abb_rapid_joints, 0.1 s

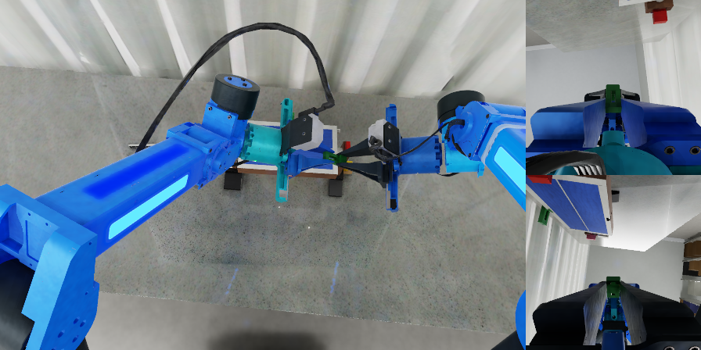R joints -5 115 80 -55 -65 -98, 383 -129 236, 10 90 -43, -99 6 -12, 15. L joints -25 118 77 2 58 43, 384 -98 244, 1 -94 -33, 99 -4 12, 16. Camera 138 -2 750, 38 2 -92, 4 -100 0
T_ROB_R: MoveAbsJ [-5.0,114.7,79.9,-55.1,-65.5,-98.5], vmax, fine, tool0;
T_ROB_R: g_MoveTo 15.1;
T_ROB_L: MoveAbsJ [-24.9,118.2,76.9,1.7,58.3,43.3], vmax, fine, tool0;
T_ROB_L: g_MoveTo 15.7;

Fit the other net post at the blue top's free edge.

T_ROB_R: MoveAbsJ [-5.0,114.5,79.8,-54.8,-65.5,-98.2], vmax, fine, tool0;
T_ROB_R: g_MoveTo 30.1;
T_ROB_L: g_MoveTo 5.1;
